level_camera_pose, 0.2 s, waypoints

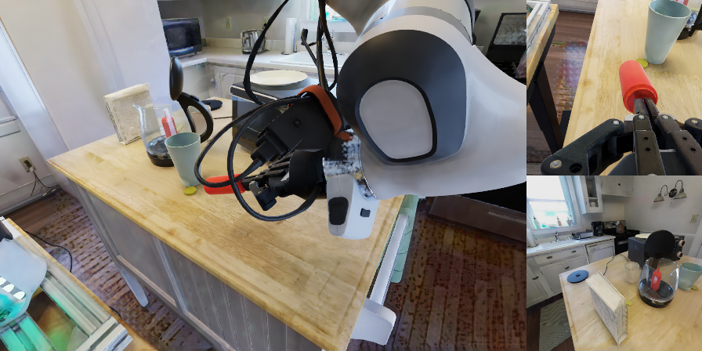R -33 256 366, -72 46 51, 54 -8 84, 5. Camera 399, -2 55 83, 100 4 0
R492564341428546551554492584005

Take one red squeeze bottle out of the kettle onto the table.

R499571335426539554558496582000
